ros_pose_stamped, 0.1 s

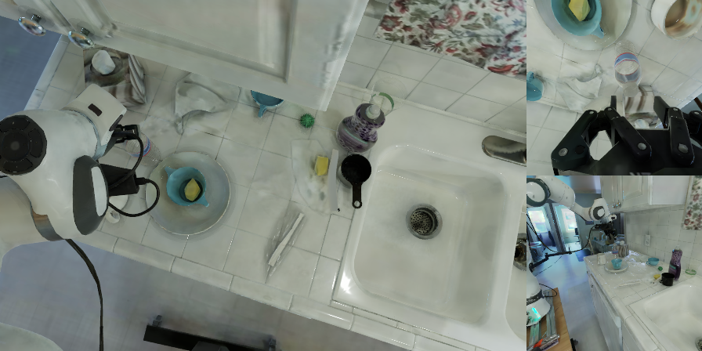R 684 182 455, 36 11 -93, -29 96 0, 58. Camera 489 -162 1191, 22 4 -97, 19 -98 0
pose: {position: {x: 0.6842, y: 0.1816, z: 0.4551}, orientation: {x: -0.145, y: 0.971, z: 0.028, w: 0.187}}
gripper: {position: 0.0578}

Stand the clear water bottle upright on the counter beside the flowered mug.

pose: {position: {x: 0.6839, y: 0.1811, z: 0.4524}, orientation: {x: -0.144, y: 0.972, z: 0.027, w: 0.186}}
gripper: {position: 0.0584}
